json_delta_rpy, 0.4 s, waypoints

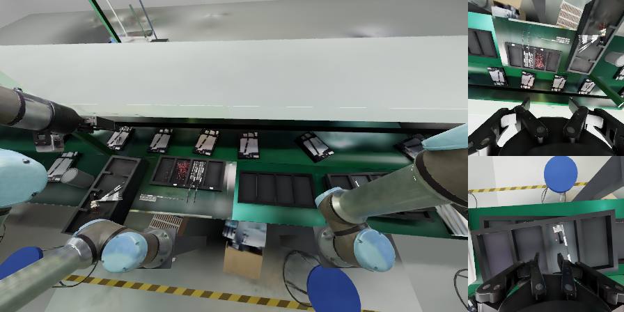R 244 -734 183, 0 0 -100, 17 98 0, 45. L 374 474 543, 46 1 -89, -2 100 0, 87. Camera 43 9 916, 49 4 -87, -1 -100 -5

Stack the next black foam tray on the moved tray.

{"right": {"position": {"x": -5.2, "y": -20.9, "z": -0.3}, "rotation": {"roll": 0.0, "pitch": 0.0, "yaw": -0.1}}, "left": {"grip": 1.00}}
